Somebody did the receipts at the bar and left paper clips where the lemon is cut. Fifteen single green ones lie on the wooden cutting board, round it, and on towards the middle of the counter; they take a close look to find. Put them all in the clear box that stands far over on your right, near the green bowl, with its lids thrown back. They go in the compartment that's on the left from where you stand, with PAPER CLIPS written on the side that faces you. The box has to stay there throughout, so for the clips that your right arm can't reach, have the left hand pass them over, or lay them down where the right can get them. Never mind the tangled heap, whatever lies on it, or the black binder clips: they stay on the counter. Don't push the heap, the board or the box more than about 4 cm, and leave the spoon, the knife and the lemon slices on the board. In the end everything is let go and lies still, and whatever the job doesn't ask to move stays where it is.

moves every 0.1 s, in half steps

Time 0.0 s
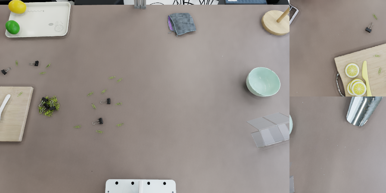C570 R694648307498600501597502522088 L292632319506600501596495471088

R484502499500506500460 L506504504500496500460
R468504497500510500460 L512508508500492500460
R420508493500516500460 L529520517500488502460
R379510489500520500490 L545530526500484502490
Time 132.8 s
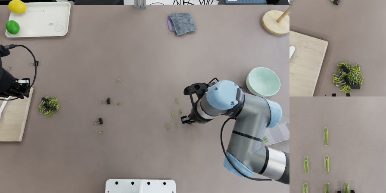C570 R551693291500600500597500526018 L390663308500600500596500526018

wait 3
R504506500
R506512500
R506514500
R504516500
R504514498
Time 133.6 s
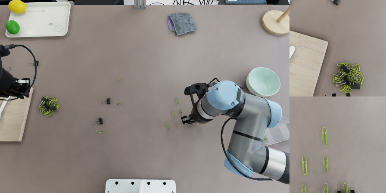C570 R552694292499600500597500526018 L390663308500600500596500526018

R502512498
R502508498
R500506498
R500504498
R500504498
R500504498
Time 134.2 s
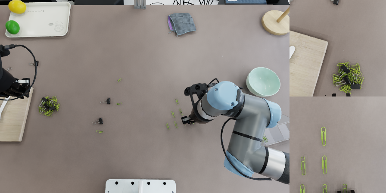C570 R552695292500600500597500526018 L390663308500600500596500526018

hold
hold
hold
hold
R500500500500500500489
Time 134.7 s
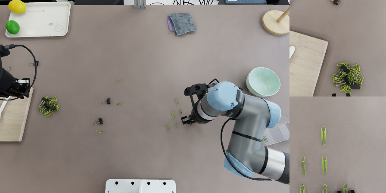C570 R552695291499600500597500526018 L390663308500600500596500526018

R500500500500500500489
R500500500500500500489
hold
R502478500
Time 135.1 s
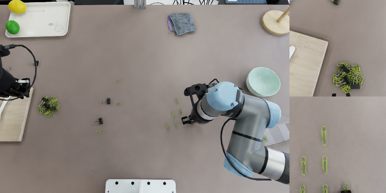C570 R552695291499600500597500526007 L390663308500600500596500526018

R502464500
R516426495
R530394493
R575384481
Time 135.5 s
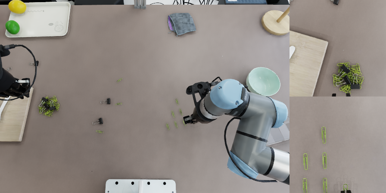C570 R553689291500600500597500526007 L390663308500600500596500526018

R617382471
R656402460
R684422452
R700438446
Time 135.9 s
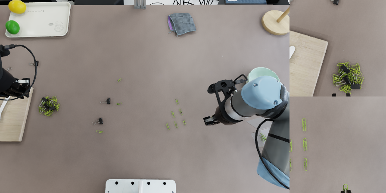C570 R570677286500600500597500526007 L390663308500600500596500526018

R706450444
R710456441
R712460441
R710470443
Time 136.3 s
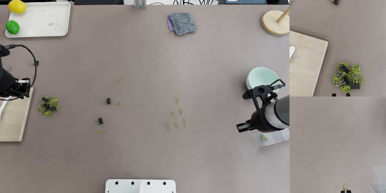C570 R596672280500600500597500526007 L390663308500600500596500526018

R706478444
R674512451
R644542460
R599576472
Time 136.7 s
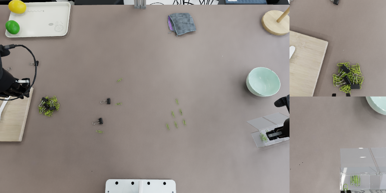C570 R617673274499600500597500526007 L390663308500600500596500526018

R561600483
R534594491
R518582495
R506554498
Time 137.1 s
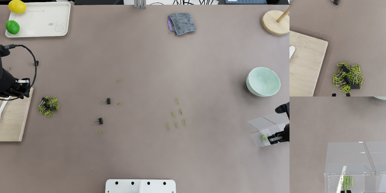C570 R623684272500600500597500526007 L390663308500600500596500526018

R502532500
R500516500
R498508500
hold
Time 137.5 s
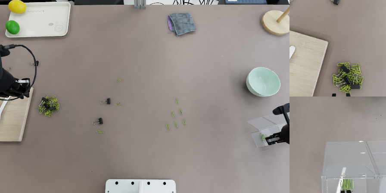C570 R623687272500600500597500526007 L390663308500600500596500526018

hold
hold
hold
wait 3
R500496500500500498511
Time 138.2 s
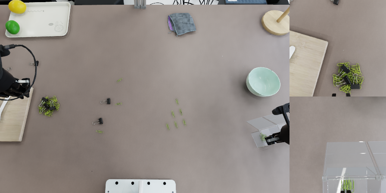C570 R623687272499600500597500526007 L390663308500600500596500526018

R500496500500500498511
R500478500500500498511
R498462500500498500511
R494426502
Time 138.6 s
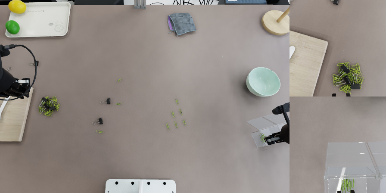C570 R623685272500600500597500526018 L390663308500600500596500526018

R492396502
R450396508
R409408516
R357442522
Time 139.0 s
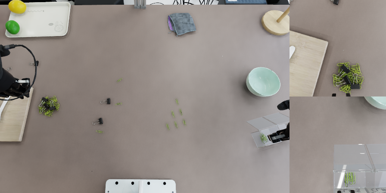C570 R618674273500600500596500527018 L390663308500600500596500526018

R315474530
R289500533
R273516535
R265524536
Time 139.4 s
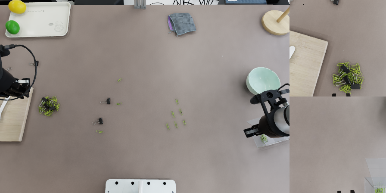C570 R594672277500600500596500527018 L390663308500600500596500526018

R263528536
R265534536
R267538535
R291546531
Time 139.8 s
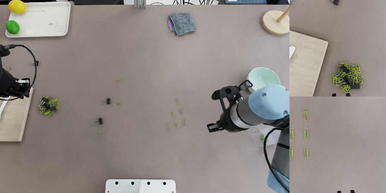C570 R569676281500600500596500527018 L390663308500600500596500526018

R315554528
R365554520
R406554514
R444540508
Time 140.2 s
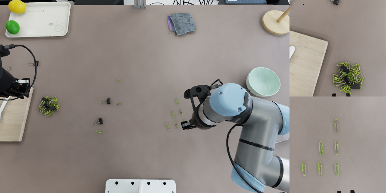C570 R548682284500600500596500527018 L390663308500600500596500526018

R470528503
R484518501
R492510500
R496506500
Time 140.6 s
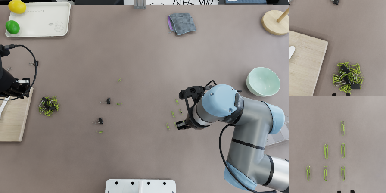C570 R545685285500600500596500527018 L390663308500600500596500526018

R500504500
hold
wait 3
R500514508
R497526516
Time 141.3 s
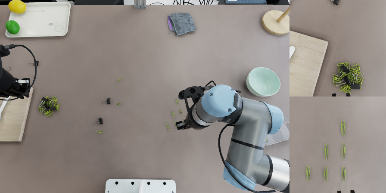C570 R545685285500600500596500527018 L390663308500600500596500526018

R495542524
R491550532
R491548528
R493544522
